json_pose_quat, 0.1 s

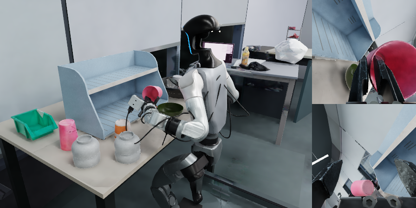R 213 -159 209, 62 56 55, 71 -12 -69, 84. L 210 128 161, 68 -72 12, -44 -28 85, 8. Camera -343 922 528, 49 -78 -37, -85 -53 0
{"right": {"position": [0.213, -0.159, 0.209], "rotation": [0.662, -0.472, 0.059, -0.580], "gripper": 0.084}, "left": {"position": [0.210, 0.128, 0.161], "rotation": [0.597, 0.660, 0.074, 0.450], "gripper": 0.008}}

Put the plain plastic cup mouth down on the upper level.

{"right": {"position": [0.212, -0.156, 0.211], "rotation": [0.669, -0.466, 0.057, -0.577]}, "left": {"position": [0.213, 0.094, 0.166], "rotation": [0.639, 0.635, 0.072, 0.428], "gripper": 0.000}}
